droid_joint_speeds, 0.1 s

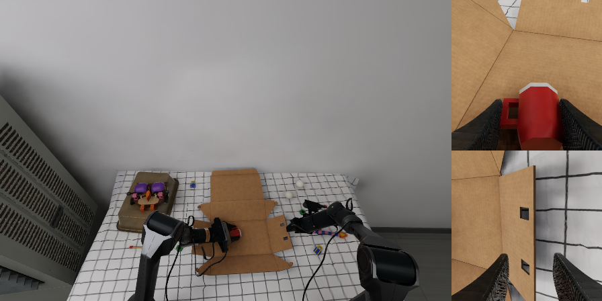R joints -7 96 -50 39 50 -36, 300 -229 81, 12 47 -87, 6 -88 -47, 36. L joints -21 125 -41 57 -60 -12, 305 11 22, 26 -86 -44, -96 -29 0, 45. Camera -67 48 936, 69 1 -73, 1 -100 0

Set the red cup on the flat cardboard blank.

[0.00, 0.00, 0.00, 0.00, 0.00, 0.00, 0.64, 0.02, 0.03, 0.00, 0.02, -0.05, 0.01, 0.60]
